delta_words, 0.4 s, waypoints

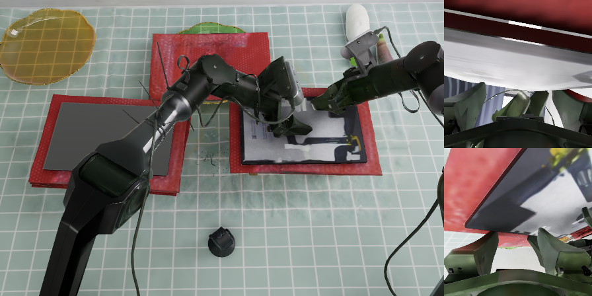R 198 689 460, -56 78 27, -69 -26 -68, 56. L 144 692 426, 83 55 -1, -9 15 99, 89. Camera 813, -2 89 45, 100 2 0

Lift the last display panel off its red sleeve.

R right 2 down 4 away 3 tipaway 1 cw 1 tipright 1 open 1 L left 2 down 4 near 45 cw 4 tipleft 1 open 1
